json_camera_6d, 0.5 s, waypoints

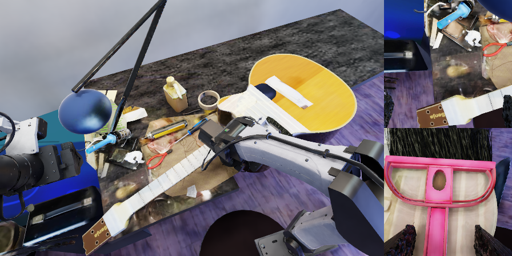R 204 64 652, 60 1 80, 62 63 -47, 52. L -294 84 465, -3 10 99, 95 -29 5, 94. Camera 717, -10 -55 -83
{"right": {"position": [0.204, 0.064, 0.652], "rotation": [0.507, -0.775, -0.378, 0.616, 0.632, -0.470], "gripper": 0.052}, "left": {"position": [-0.294, 0.084, 0.465], "rotation": [-0.297, -0.950, 0.091, 0.954, -0.293, 0.055], "gripper": 0.094}}

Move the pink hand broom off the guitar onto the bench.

{"right": {"position": [0.202, 0.060, 0.658], "rotation": [0.516, -0.770, -0.375, 0.615, 0.638, -0.463], "gripper": 0.051}, "left": {"position": [-0.294, 0.084, 0.465], "rotation": [-0.297, -0.950, 0.091, 0.954, -0.293, 0.054], "gripper": 0.094}}
